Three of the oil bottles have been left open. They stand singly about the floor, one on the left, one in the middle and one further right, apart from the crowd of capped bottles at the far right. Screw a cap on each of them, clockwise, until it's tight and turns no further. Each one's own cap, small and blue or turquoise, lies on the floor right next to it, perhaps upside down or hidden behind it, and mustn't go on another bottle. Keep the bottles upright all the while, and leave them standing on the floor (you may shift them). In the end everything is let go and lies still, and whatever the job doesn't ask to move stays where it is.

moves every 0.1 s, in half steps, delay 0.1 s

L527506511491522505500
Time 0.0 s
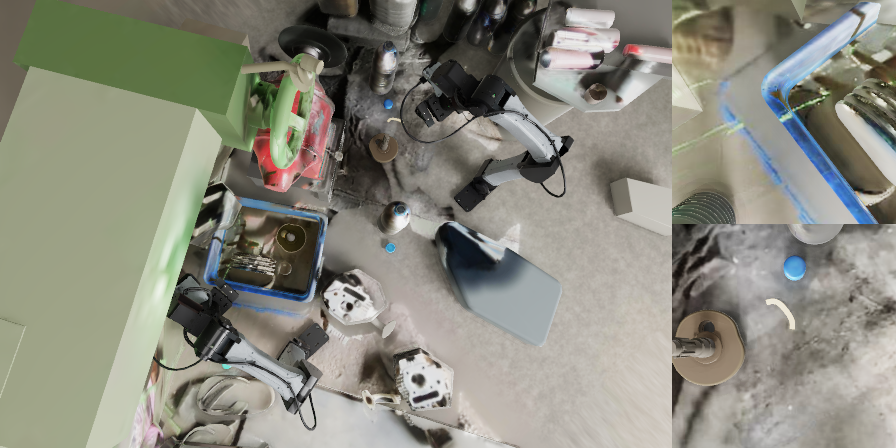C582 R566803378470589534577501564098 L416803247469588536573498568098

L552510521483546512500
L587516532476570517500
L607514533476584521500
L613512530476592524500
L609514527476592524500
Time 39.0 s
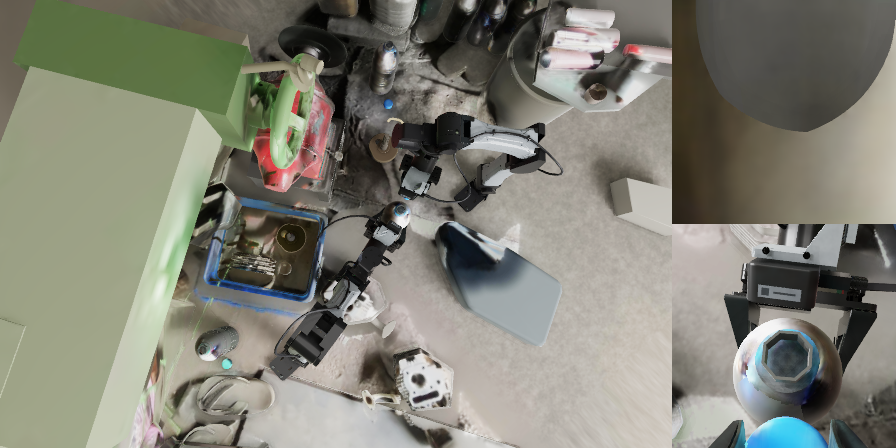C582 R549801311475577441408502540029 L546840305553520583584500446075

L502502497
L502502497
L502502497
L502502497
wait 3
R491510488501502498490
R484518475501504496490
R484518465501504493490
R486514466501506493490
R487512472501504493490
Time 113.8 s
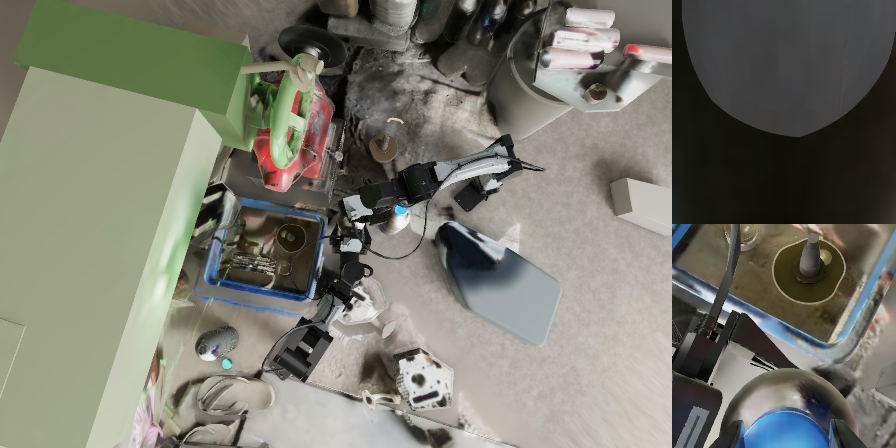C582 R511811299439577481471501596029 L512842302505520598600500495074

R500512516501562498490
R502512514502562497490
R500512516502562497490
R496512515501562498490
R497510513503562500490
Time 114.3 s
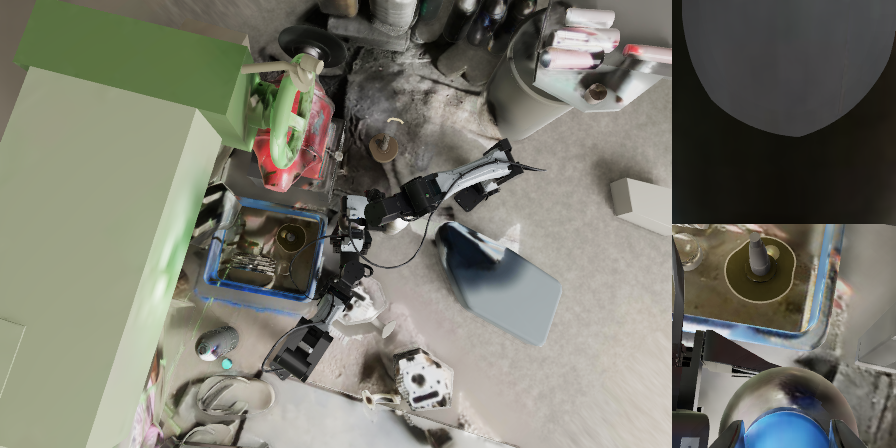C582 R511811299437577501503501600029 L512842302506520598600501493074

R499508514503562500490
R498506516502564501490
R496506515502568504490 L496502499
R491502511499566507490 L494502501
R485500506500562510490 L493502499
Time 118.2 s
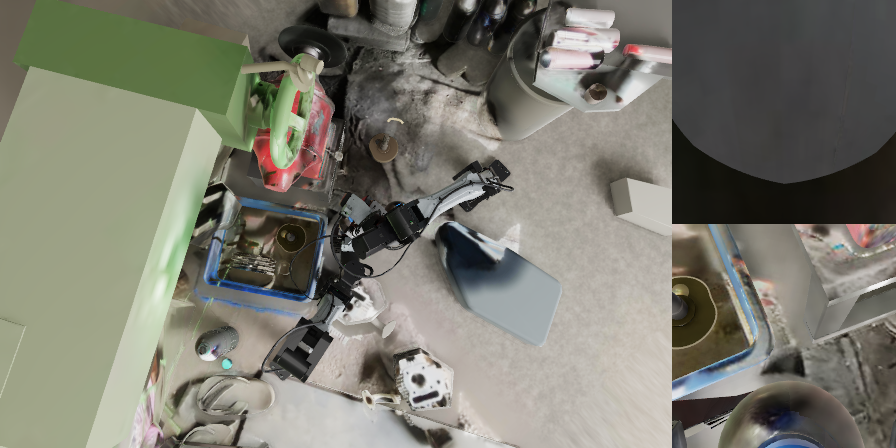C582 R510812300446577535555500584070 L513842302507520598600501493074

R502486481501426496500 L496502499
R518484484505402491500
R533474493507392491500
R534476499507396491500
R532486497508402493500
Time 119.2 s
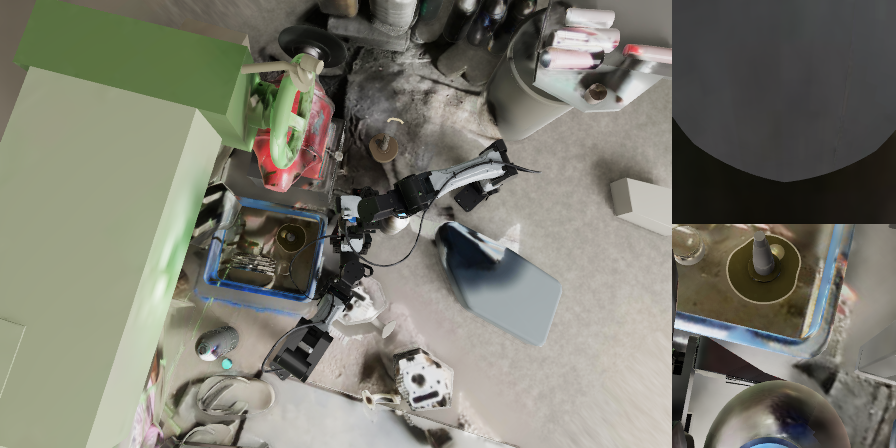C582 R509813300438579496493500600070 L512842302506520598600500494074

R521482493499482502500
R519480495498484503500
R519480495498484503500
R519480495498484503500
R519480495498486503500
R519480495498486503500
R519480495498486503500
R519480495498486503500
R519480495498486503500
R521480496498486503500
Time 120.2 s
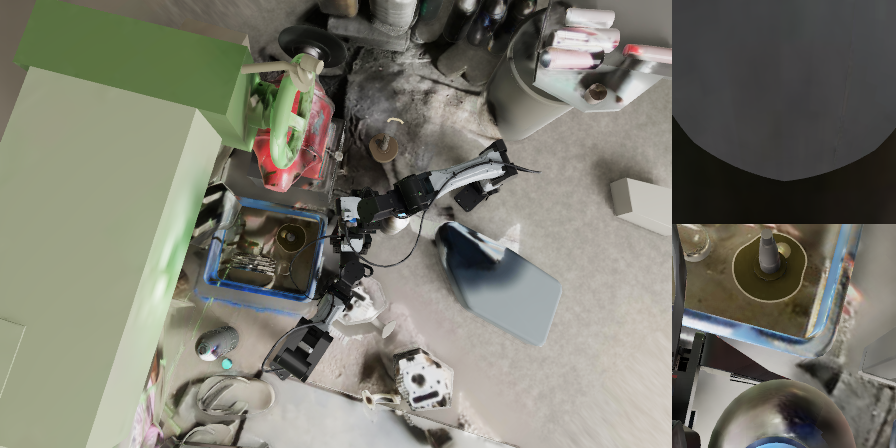C582 R509813299439579494490500600070 L512842302506520598600500494074

R515480497498488503500
R508488499499492502500
R506496499500494500500
R504500498
R503500500
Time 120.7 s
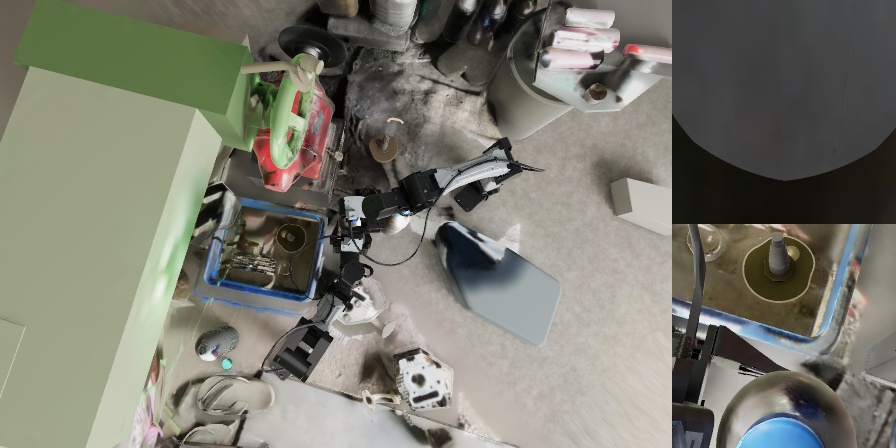C582 R510811299438578492487500599070 L512842302506520598600500494074

R504500501
R504500501
R504500501
hold
R503498500
R503498500
R503496500500498500460
R503496500500498500460
R503496500500498500460
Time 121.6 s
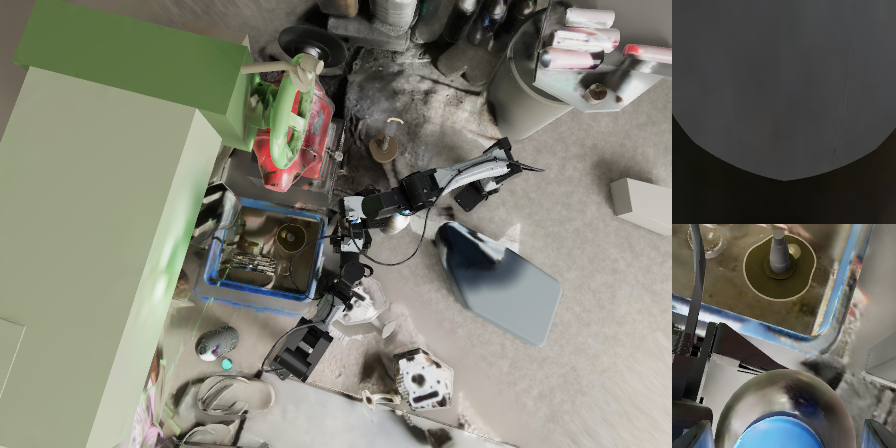C582 R511811299438578491485500599041 L512842302506520598600500494074

R502496501502498501469
R503496502502500501472
R503496502502500501472
R503496502502500501472
R504502508502520501490
R505510514502540501490
R504512518502556501490
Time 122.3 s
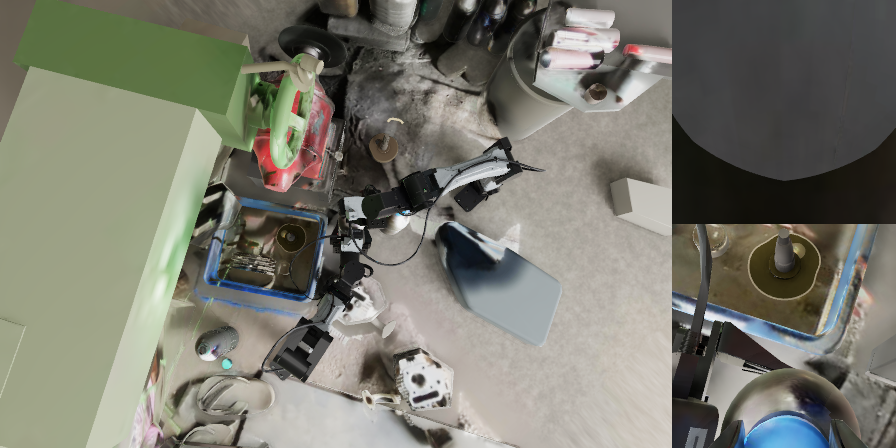C582 R511811298438578491486501599029 L512842302506519598600500494074

R501514521500568500490
R500512523498576499490
R494510523497582500490 L493500502498494496490
R485504519496580505490 L489502501498492493490
R479500514494578508490 L488500503499490492490
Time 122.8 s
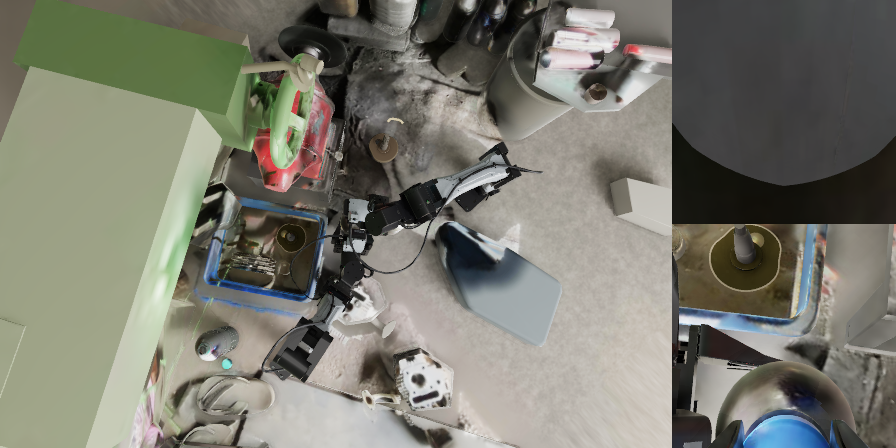C582 R514811298440579508509497599029 L514842302510519598599504489074

R478500516494562511490 L486500502499490492490
R479500514497546513490 L486502502497490490490
R481502511499532512490 L488502503496490492490
R483500509500526510490 L489500501498490493490
R484502508499524507490 L489498501499490492490
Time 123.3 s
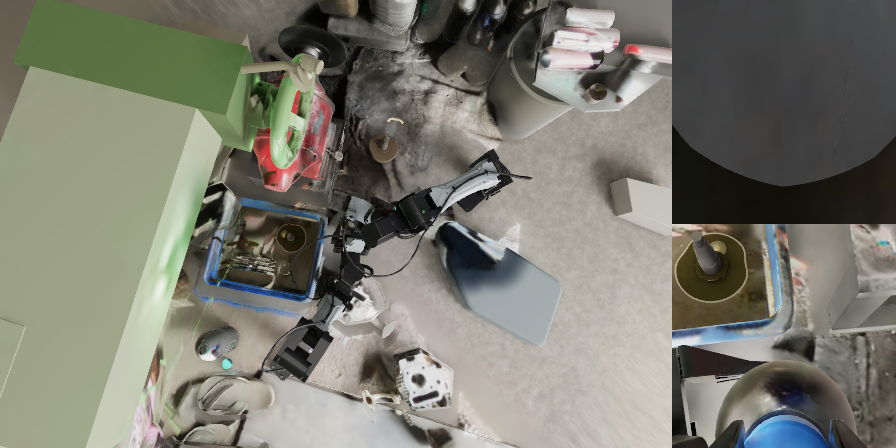C582 R513811299443580520530498595029 L514842302510519598599504490074

R484502508499522507490 L488498503499490492490
R484502508499522507490 L488500503499492492490
R484502508499520507490 L488498503499492492490
R484502508501520508490 L489500501498492493490
R484502508501520508490 L492500501498492493490
R484502508499520507490 L492498501499492492490
R484502508501520508490 L490498503499492492490
R484502508501520508490 L489500501499492492490
R485502509501520508490 L489500501498492493490
R484502508501520508490 L489502501498492493490
R485502509501520508490 L490500503499492492490
R485502509501520508490 L490500503499492492490
R485502509501520508490 L489502501498492493490
R485502509501520508490 L489500501498492493490
R484502508499520507490 L489500501498492493490
R485502509499520507490 L490500503499492492490
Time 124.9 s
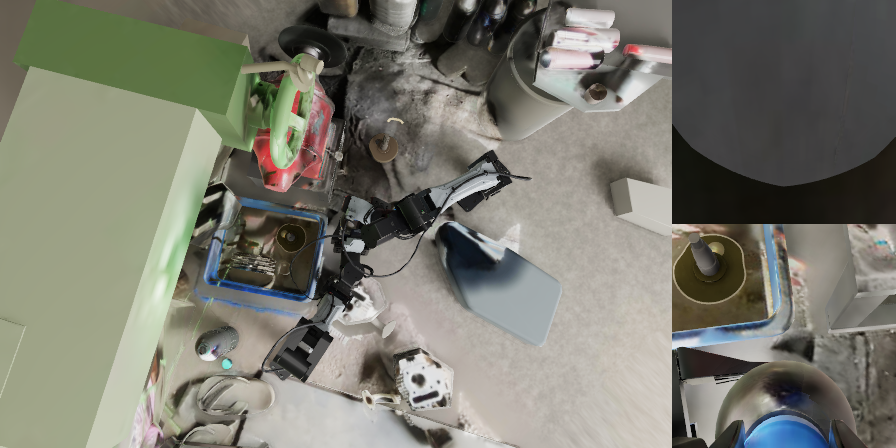C582 R513811299443579520531498595029 L514842302509519598599503490074

R487502507499518507490 L492498501499492492490
R487502507499516507490 L492500501498492493490
R487502507499516507490 L490500503498492493490
R488502509498514506490 L490498503498492493490
R487502507498514506490 L490498503498492493490
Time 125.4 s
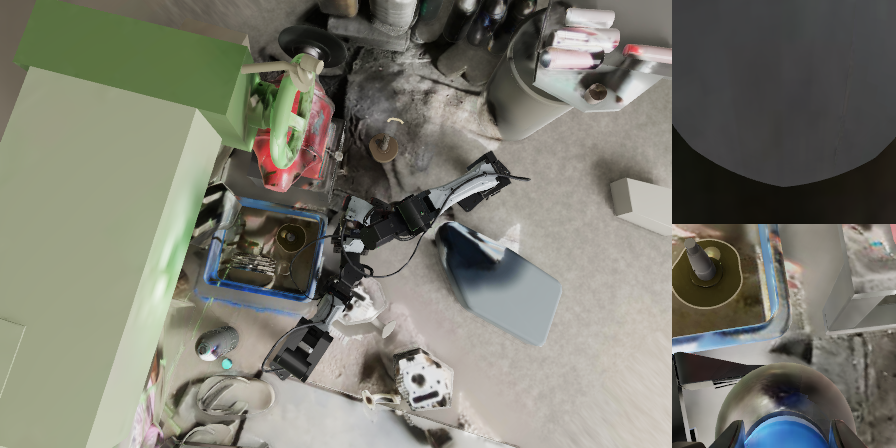C582 R513811299443579522533498594029 L514842302509519598599503490074

R488502506498514506535 L490498503498492493490
R488502509498514506535 L490498503498492493490
R489502507499510504528 L490498503499494494490
R493504499 L495498503499496494490
R494506498 L496498502
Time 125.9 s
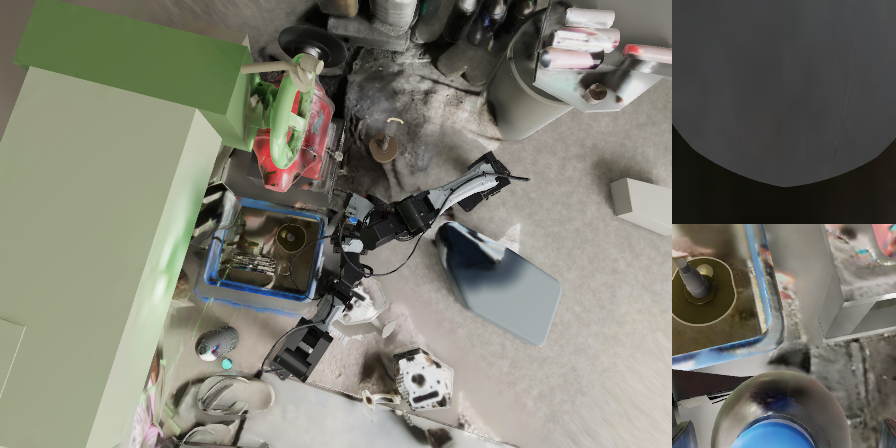C582 R512810300441577525540500592063 L513842302507519598600502492074

R495508496
R495508496
R495508496
R495508496
R495508496
R495508496
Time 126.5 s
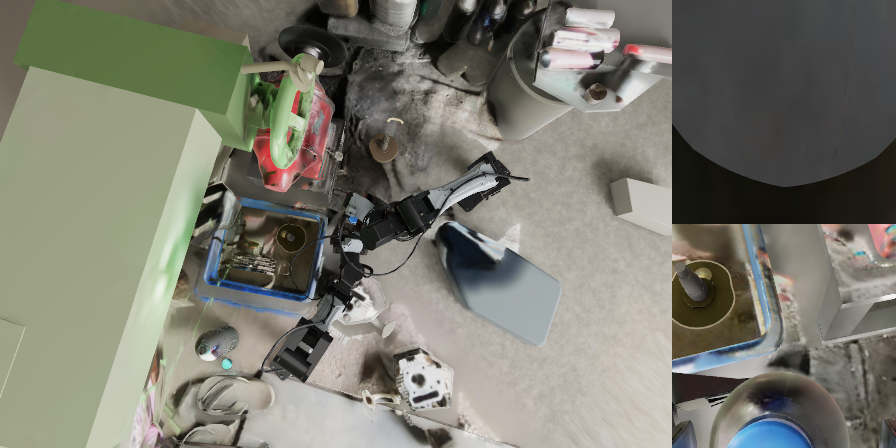C582 R512810300441577526540500591063 L513842302507519598600501493074

R506486492503498500500
R516464490506498502500
R521438486509498517500
R520420478514496531500
R523420480516494538500
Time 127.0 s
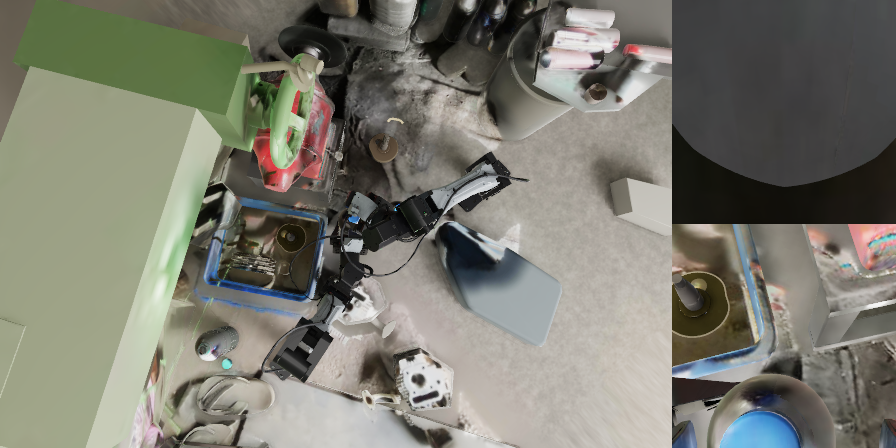C582 R512805300438573529542499591063 L512842302506519598600501493074

R529420495519496540500
R532434507520498533500
R531452509521498524500
R523476506519496512500
R520490503515494504500
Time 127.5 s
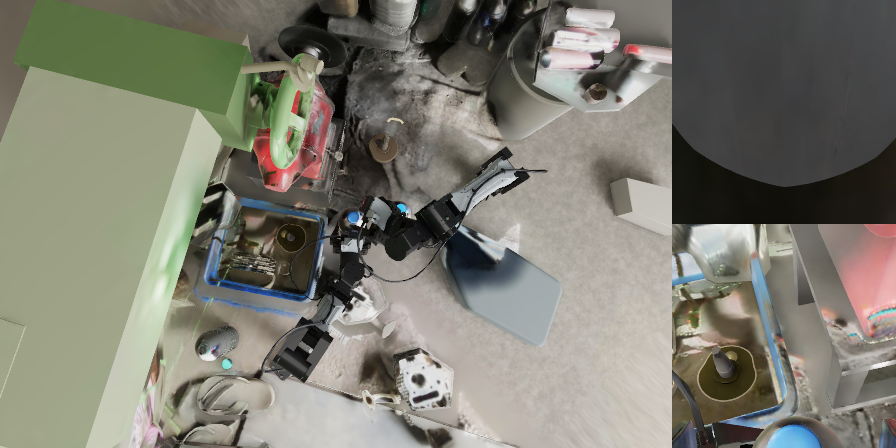C582 R514794298422553534542504591063 L512842302506519598600501493074

R517494501511494499500
R517492498507494498500
R515490497506492499500 L502498501500500500525
R517490495504492498500 L502498501500500500525
R517490495505492497500 L502496501501500498521
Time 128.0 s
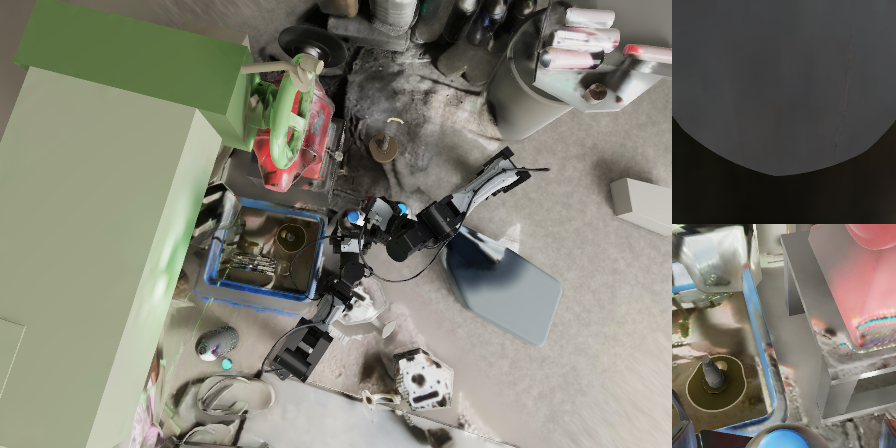C582 R514794298422551536543501590063 L512843302505522598600503494087

R517490495504492498500 L509478507506502492500
R517490495504492498500 L512476507506504489500
R515490494504492498500 L514476508506504489500
R515490494504492498500 L514474508507504488500
R515490494504492498500 L515472510507504488500
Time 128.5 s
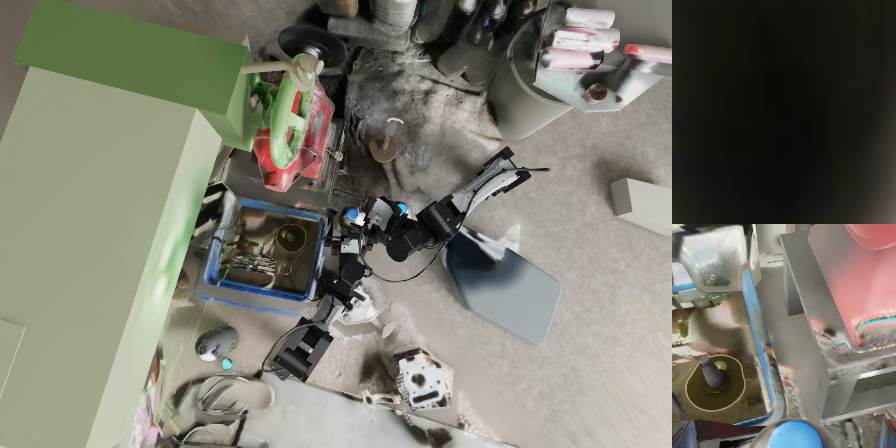C582 R514794299422551536543501590063 L511845301503524597600506495098

R515490494504492498500 L514472508507504488500
R515490494504492498500 L515472510507504488500
R514490495504494498500 L508466481506502489500
R511494499 L500460452503498492500
R506500499 L503422416506502489500
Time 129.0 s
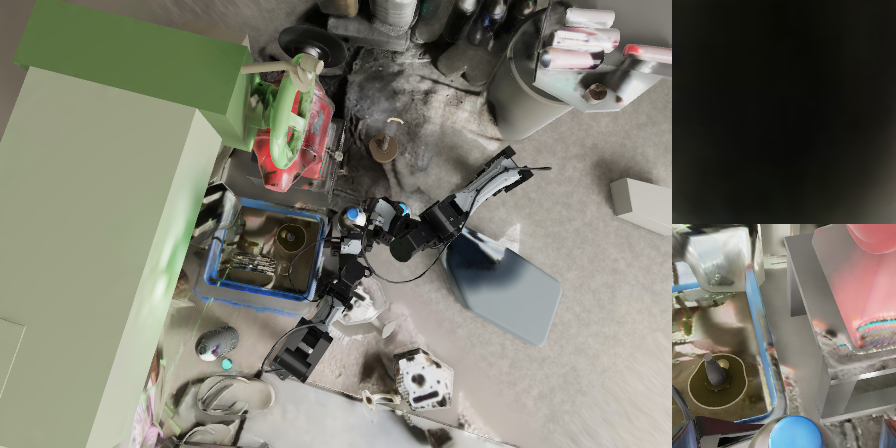C582 R516792298421550535541500591063 L509848299502528596599509495098

R503502500 L511380399514504483500
R503502500 L473368408515498474500
R503502500 L432380424513490470500
R503502500 L392402453509478469500
L375412478506470469500
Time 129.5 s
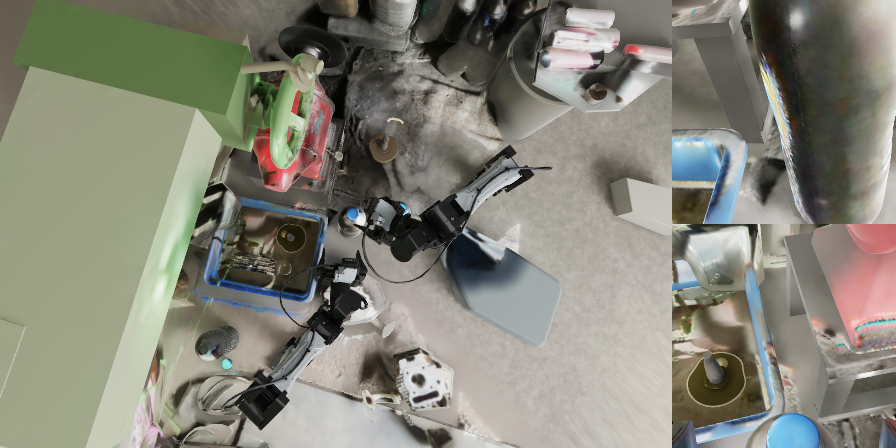C582 R516792298421550535540499592063 L501835278500532595599513495098

L366420489505464471464
L376410489506466469464
L382392482513466467483
L386388474516466470500
L390392462517464472500
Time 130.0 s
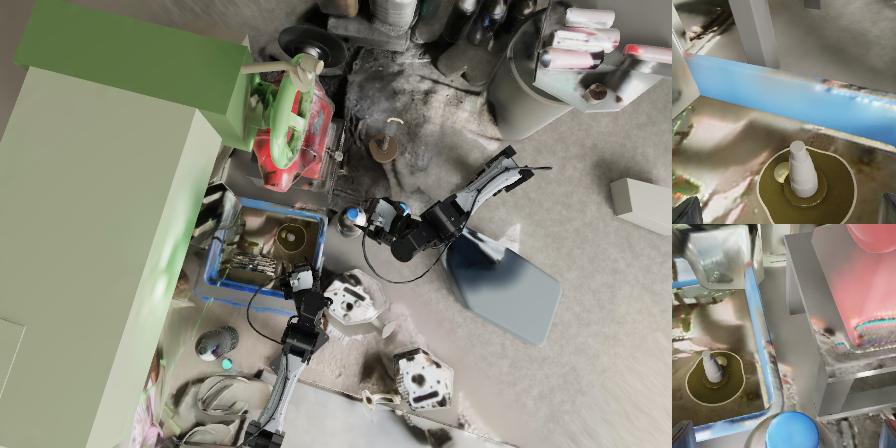C582 R516792298421551535540499592063 L467829270470541586595511528063

L392396453515462474500
L394396445516460477500
L397392440518458481500
L401394435518458486500
L402398434515458491500
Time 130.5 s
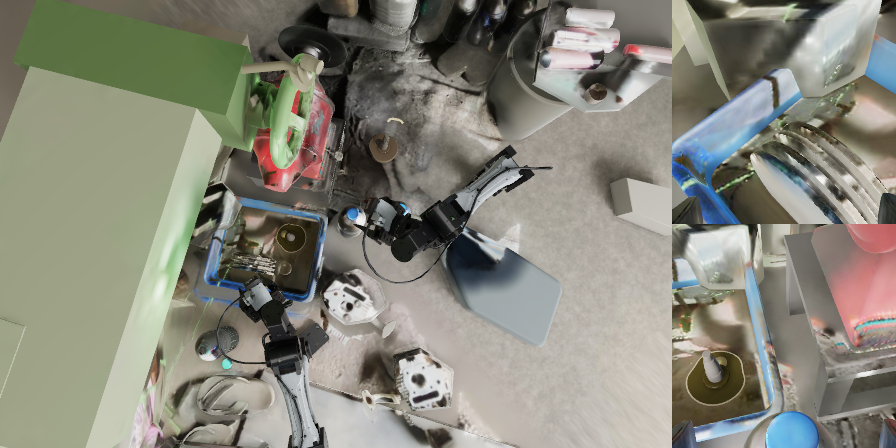C582 R516792298421550535540499592063 L438819254442549565577506564063

L400406430512458491500
L400408430511458493500
L407412434511464496500
L412416441514470498500
L426428458514480501500
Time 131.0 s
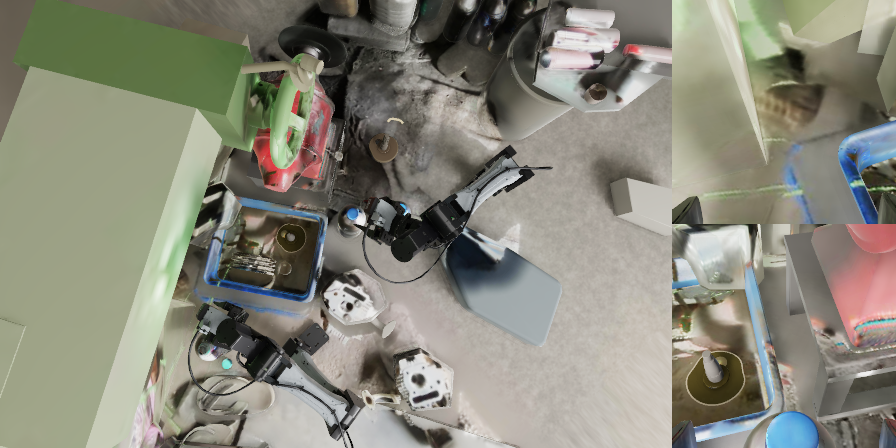C582 R516792298421550535540499592063 L414810233425558532543506590063

L437434473515488504500
L453440489515494504500
L461444492515496507500
L478444503517500511500
L489442511517504514500
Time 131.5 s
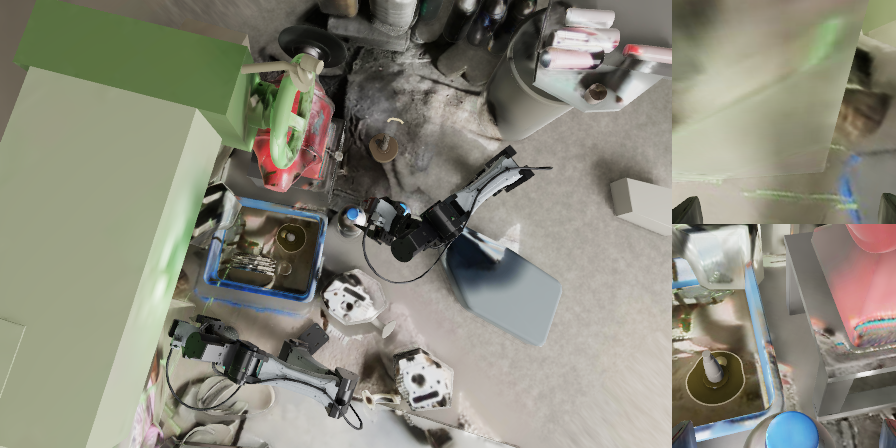C582 R516792298421550535540499592063 L402809224426565520530505595062

L495438516518506516500
L496438518518506516500
L496438515516504515500
L496438515516504515500
L496438515518504516500
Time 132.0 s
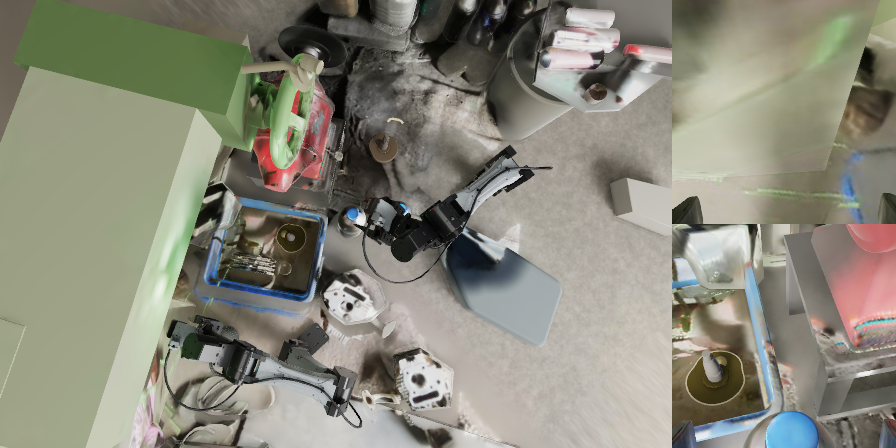C582 R516792298421551535540499592063 L402809224427565520531505595062

L496440515516504515500
L496442515516504515500
L496442515516504515500
L496442515516504515500
L496442515516504515500
L496442515516504515500
L497450513515504514500
L499466507511502509500
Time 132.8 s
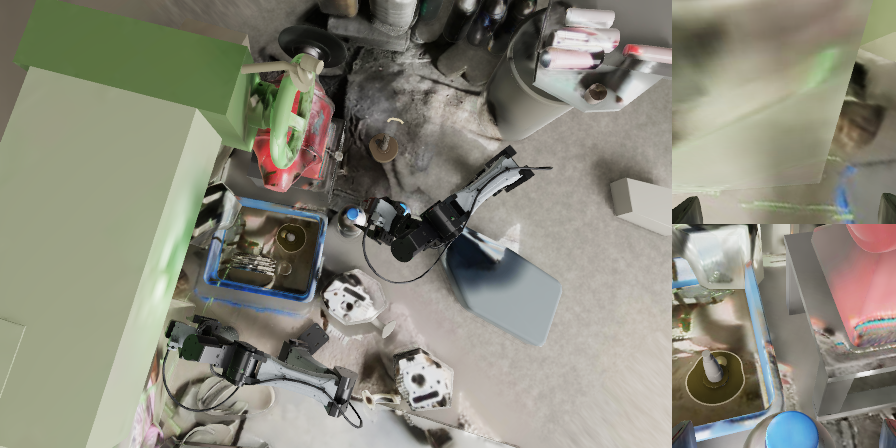C582 R516792298421551535540499592063 L401805225425561523532503595062

L502482504508500503500
L500488503506500502500
L500490503
L502490501
L500490500
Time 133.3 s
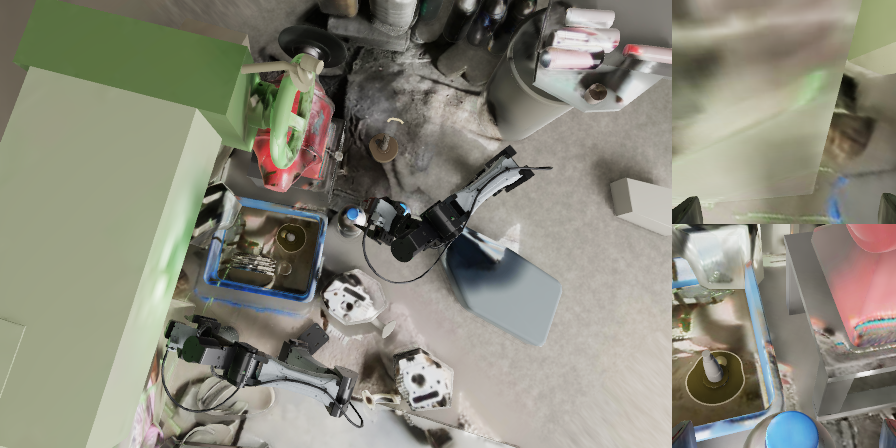C582 R516792298421551535540499592063 L401803226424560525533502594062

L500490500
L500490500
L500490500
L500490500
L500490500
L514476483502482504500
L527464463501466506500
L552454444501450508500
L569450435503442512500
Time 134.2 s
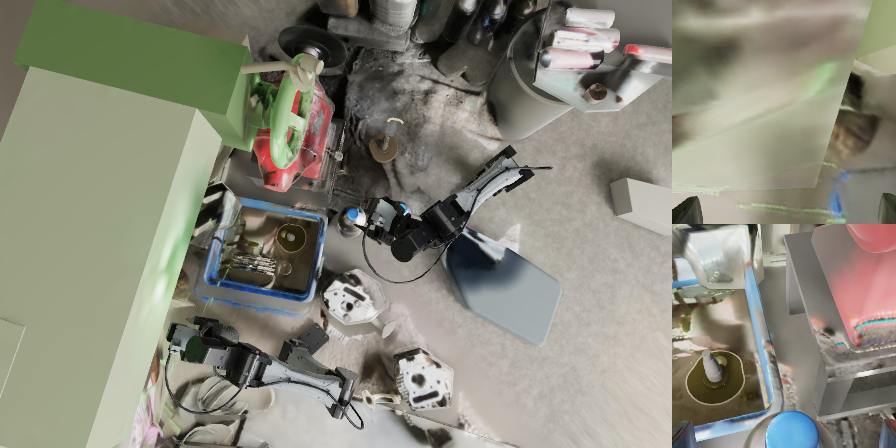C582 R516792298421551535540499592063 L404801223423560520527502596062

L567466433503442512500
L557482433506444512500
L540502442505450509500
L527514455505456507500
L516522467502464504500
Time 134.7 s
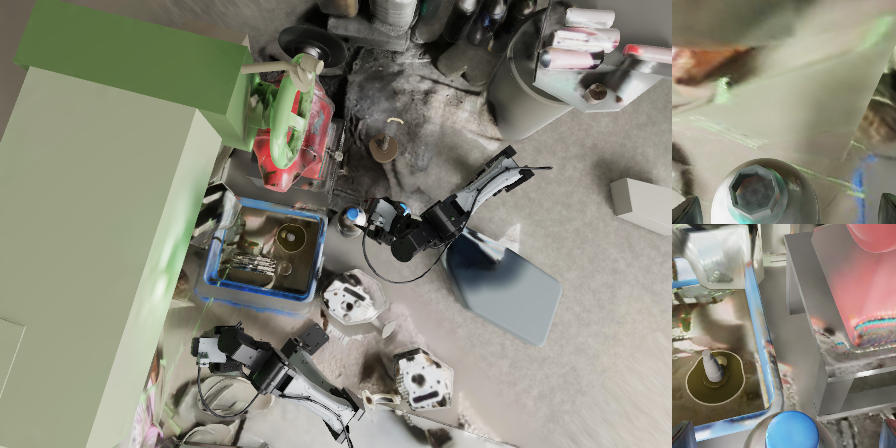C582 R516792298421551535540499592063 L419797215418558502503501600062

L511528476502472501500
L504524482499480502500
L501520486497486500500
L500514487496490502500
L500516490494492501500
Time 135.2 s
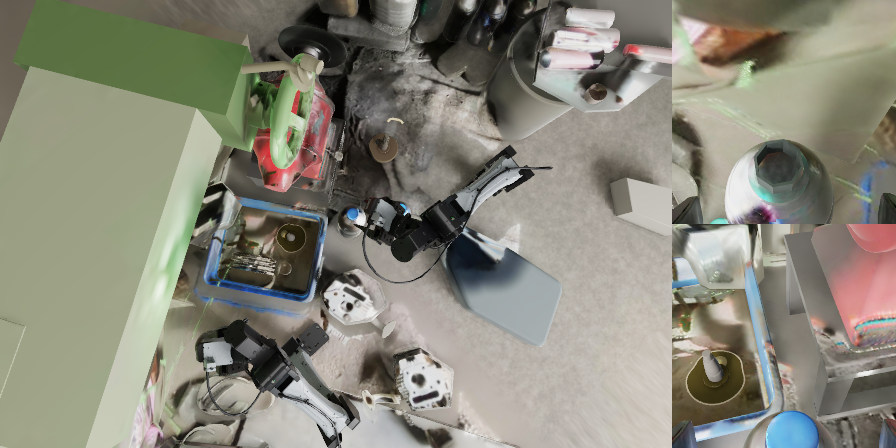C582 R516792298421551535540499592063 L421799213418557495492497600062

L500516490493494499500
L502516491493496499500
L501516493491496498500
L501518493491496498500
L501516493493496499500
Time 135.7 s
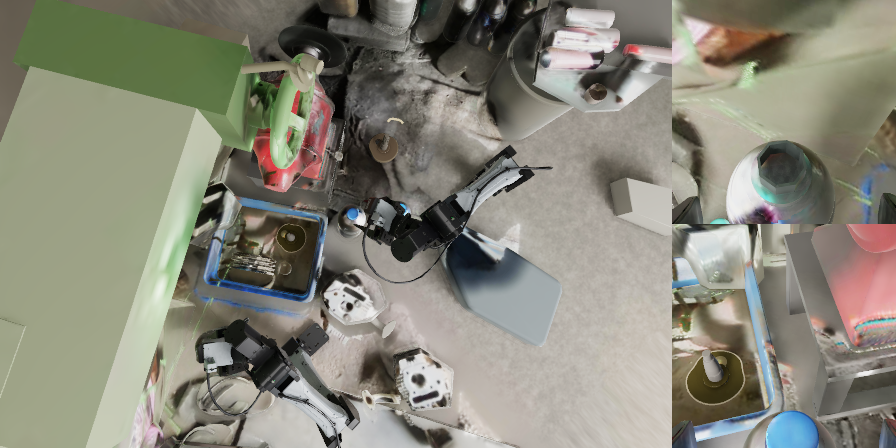C582 R516792298421551535540499592063 L421799213418557494491497599062

L501516493493496499500
L501516493493496499500
L501516493493496499500
L501516493491496498500
L501516493491496498500
L499512494493498499500
L498512496
L498512496
